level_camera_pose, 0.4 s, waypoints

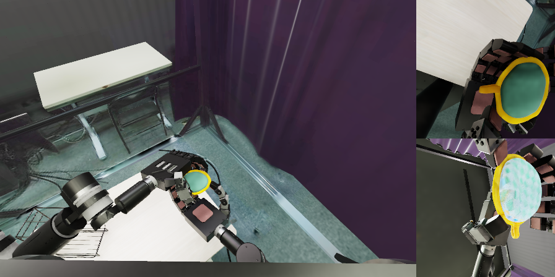R -33 670 374, 13 -14 98, -96 -26 9, 89, tips -33 86 167, 16 187 208, 7 208 181, 2 226 150. L -73 670 348, 94 32 -10, 14 -63 -76, 99, tips -35 -92 161, 27 -203 202, 11 -224 176, 9 -240 144. Base. Camera 997, -1 74 67, 100 1 0
R492668344513486598404474509089t500500500i500500500m500500500r500500500 L482668337594532490514437424099t500500500i500500500m500500500r500500500 B500500500

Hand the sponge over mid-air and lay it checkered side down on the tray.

R492668343513486598404474509088t500500499 L482668337594532491514437424088t497501499i496506496m489511493r490509495
